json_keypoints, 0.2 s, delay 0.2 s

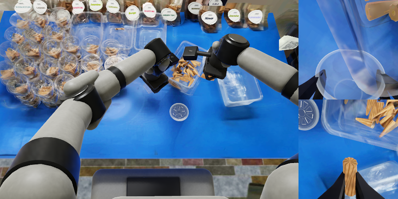R 458 -190 128, -3 7 -100, 95 -30 -5, 12. L 476 1 31, 2 -4 -100, -78 -62 1, 60. Camera 42 36 869, 41 -2 -91, -2 -100 2
{"right": {"points": [462.1, -198.3, 247.2, 442.9, -185.7, 128.4, 473.1, -195.1, 126.7]}, "left": {"points": [473.6, 5.2, 150.6, 444.7, -24.5, 31.0, 507.5, 25.6, 30.4]}}

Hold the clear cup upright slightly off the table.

{"right": {"points": [462.1, -198.3, 247.2, 445.2, -186.4, 128.2, 470.8, -194.4, 126.8]}, "left": {"points": [436.1, 35.5, 168.6, 439.0, -24.3, 58.0, 496.6, 24.5, 58.9]}}
